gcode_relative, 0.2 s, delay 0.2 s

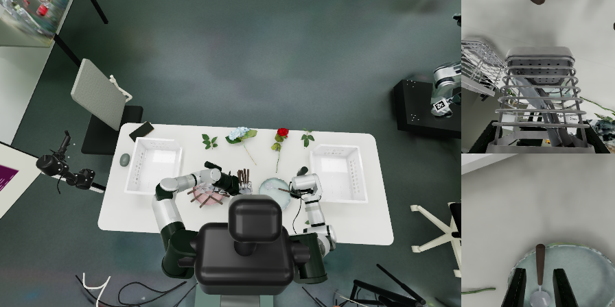R 308 -336 95, 0 -4 -100, -95 32 -1, 26. L 312 -12 138, -14 -72 -68, 96 6 -26, 78. Camera 49 44 1434, 35 0 -94, 1 -100 0

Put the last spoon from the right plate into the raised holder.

T1 G91 G1 X0.8 Y0.0 Z-18.1
T2 G91 G1 X0.0 Y0.0 Z0.0 A0.0 B0.0 C0.0 S36.0
